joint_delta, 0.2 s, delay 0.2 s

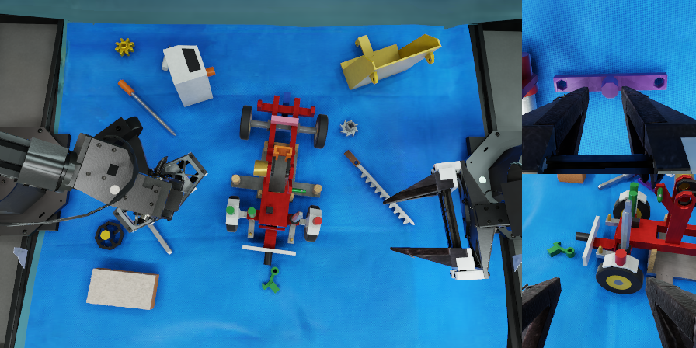R joints 37 -29 72 60 -36 -43, -91 -174 157, -7 94 -34, 100 8 0, 61. L joints -11 9 33 11 61 -147, -20 185 22, 21 17 -96, 64 -77 1, 24. Camera -136 20 657, 23 -1 -97, 1 -100 1

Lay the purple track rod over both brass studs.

R500500500500500500501 L509503499499498500501
